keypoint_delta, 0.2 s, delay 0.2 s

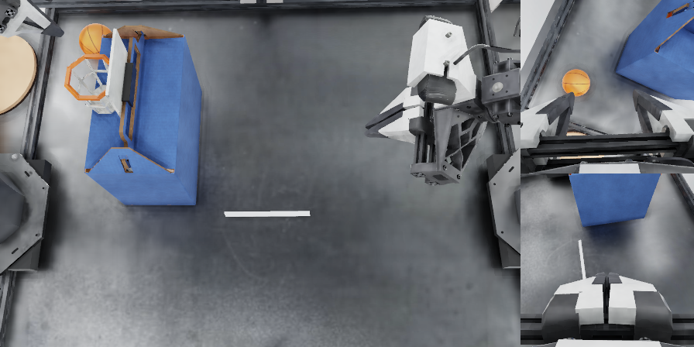R 129 541 229, -67 73 12, 18 0 98, 0. L -337 604 456, 58 82 5, 37 -21 -91, 79. Camera 781, -2 95 30, 100 2 0

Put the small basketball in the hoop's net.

R500500500500500500500500500 L515505496469539536424510526
